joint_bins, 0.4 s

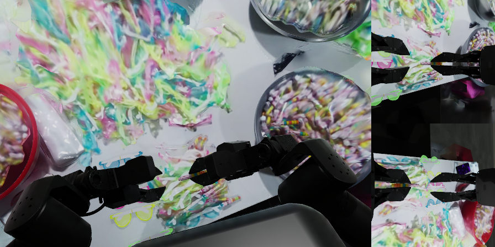R joints 25 -29 23 -134 34 34 70, 208 -39 142, 0 59 -80, 100 0 -1, 9. L joints -4 51 -47 -139 -12 57 -52, 215 60 143, 0 -47 -88, -100 0 0, 31. Camera 152 4 959, 23 -6 -97, -26 -97 0

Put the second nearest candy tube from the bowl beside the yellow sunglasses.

124 132 135 129 133 132 128 5 122 119 116 129 121 137 128 72
